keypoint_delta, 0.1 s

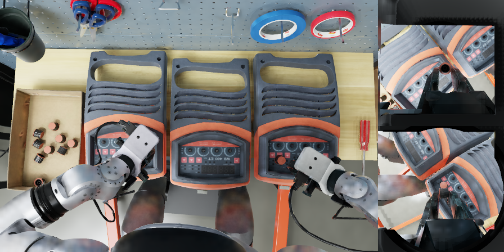R 225 725 -17, -47 84 26, 52 3 85, 20. L -109 722 24, 31 87 38, 77 0 -64, 22. Camera 855, -2 99 10, 100 2 0

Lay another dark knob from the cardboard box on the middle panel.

R527497506504503501497501495 L536499488503498496513499494
